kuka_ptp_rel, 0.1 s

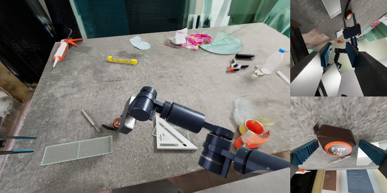R joints 140 -114 35 54 34 -73 -11, 512 43 30, 17 44 -88, -94 34 -1, 86. L joints -106 -73 72 -127 -96 116 -112, 374 303 252, 1 -88 -47, 87 -23 43, 30. Torso joints 553. Base. Head -12 52. Camera 152 -17 681, 61 -12 -78, -20 -98 0

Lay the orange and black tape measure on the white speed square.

R: PTP_REL {A1 0.01, A2 -0.09, A3 -0.08, A4 -0.26, A5 0.01, A6 0.19, A7 -0.05}
R: GRIP(45.3)
